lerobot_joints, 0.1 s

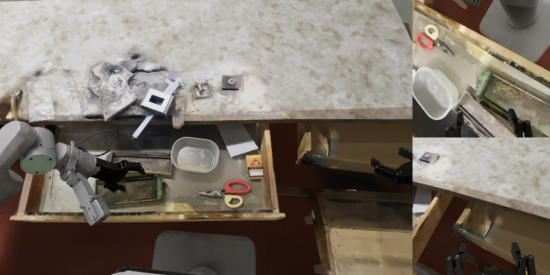R joints -22 41 54 -119 10 57 72, 355 -437 262, 74 29 -60, 38 -93 1, 70. L joints -25 77 33 -116 -3 -26 -70, 311 206 130, 1 -51 -86, -54 72 -43, 70. Camera 134 -12 843, 40 2 -92, 5 -100 0
{"right_j1.pos": -21.8, "right_j2.pos": 40.9, "right_j3.pos": 54.2, "right_j4.pos": -118.5, "right_j5.pos": 9.9, "right_j6.pos": 57.2, "right_j7.pos": 72.1, "right_grip.pos": 100, "left_j1.pos": -24.9, "left_j2.pos": 76.9, "left_j3.pos": 32.6, "left_j4.pos": -115.7, "left_j5.pos": -3.1, "left_j6.pos": -26.3, "left_j7.pos": -70.5, "left_grip.pos": 100}

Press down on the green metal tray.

{"right_j1.pos": -21.8, "right_j2.pos": 40.9, "right_j3.pos": 54.2, "right_j4.pos": -118.5, "right_j5.pos": 9.9, "right_j6.pos": 57.2, "right_j7.pos": 72.1, "right_grip.pos": 100, "left_j1.pos": -31.4, "left_j2.pos": 80.1, "left_j3.pos": 39.5, "left_j4.pos": -114.9, "left_j5.pos": 0.8, "left_j6.pos": -30.4, "left_j7.pos": -72.5, "left_grip.pos": 100}
